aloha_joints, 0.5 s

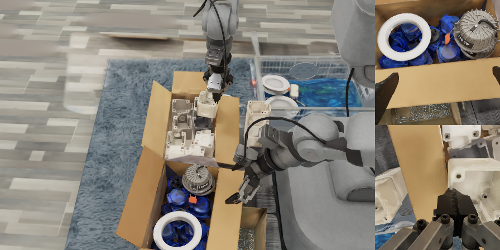R joints 18 66 -113 91 75 -33 2, 335 -133 212, 1 -1 -100, 98 -17 1, 3. L joints 97 -65 -18 -110 -24 32 -12, 296 217 245, 55 -8 -83, -15 -99 -1, 100. Camera 352 844 1160, 5 -68 -74, -100 -7 -1
[1.699, -1.134, -0.315, -1.928, -0.412, 0.564, -0.210, 1.00, 0.309, 1.160, -1.970, 1.588, 1.309, -0.577, 0.038, 0.03]

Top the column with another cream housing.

[1.699, -1.134, -0.315, -1.928, -0.412, 0.564, -0.210, 1.00, 0.313, 1.082, -1.932, 1.752, 1.746, -0.537, 0.402, 0.00]
